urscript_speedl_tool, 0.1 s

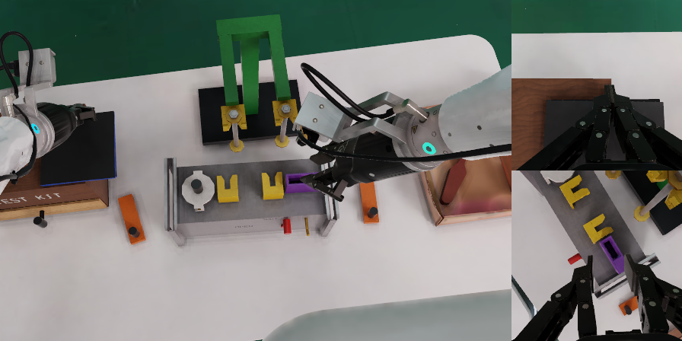R 88 711 259, -39 91 18, 42 0 91, 33. L -323 807 411, -6 82 57, 99 -1 12, 0. Camera 980, 0 94 34, 100 0 0

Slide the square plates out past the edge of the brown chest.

speedl(in_tool([0.000, 0.000, 0.000, 0.00, 0.00, 0.00]), a=5) # right
rq_move(170) # right
speedl(in_tool([-0.044, -0.006, -0.030, 0.00, 0.00, 0.00]), a=5) # left
rq_move(255) # left
